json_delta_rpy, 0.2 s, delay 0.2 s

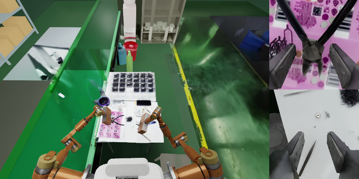R 384 -75 129, 11 36 -93, 96 -29 0, 26. L 510 181 17, 4 -37 -93, -100 -8 -1, 38. Camera -77 -18 1234, 63 -2 -78, -3 -100 1

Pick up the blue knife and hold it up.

{"right": {"position": {"x": 22.3, "y": -19.0, "z": -15.7}, "rotation": {"roll": -6.1, "pitch": 1.6, "yaw": 7.2}, "grip": 0.29}, "left": {"position": {"x": -2.4, "y": -1.2, "z": 20.8}, "rotation": {"roll": 0.0, "pitch": 0.0, "yaw": -0.1}}}
